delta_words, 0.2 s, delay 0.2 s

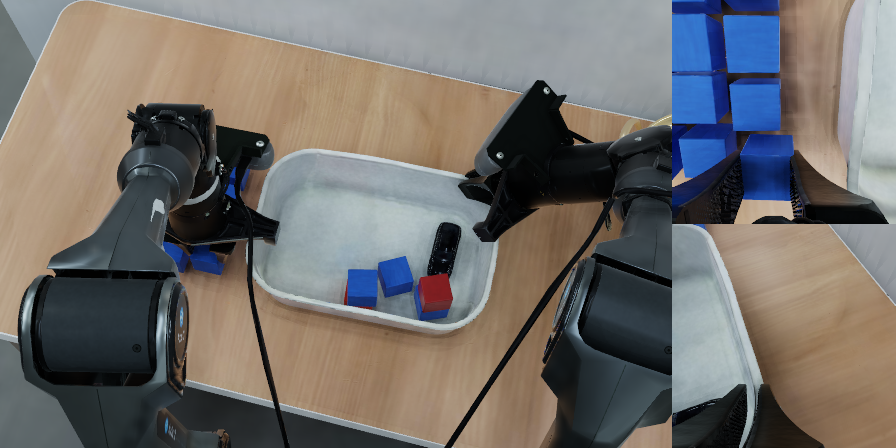R 151 890 472, -60 73 32, 57 11 82, 10. L -138 908 404, 1 100 -3, 98 -1 -22, 30. Camera 959, 0 90 43, 100 0 0

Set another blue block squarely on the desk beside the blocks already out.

R right 0 close 5 L left 4 down 10 cw 1 tipleft 1 close 30
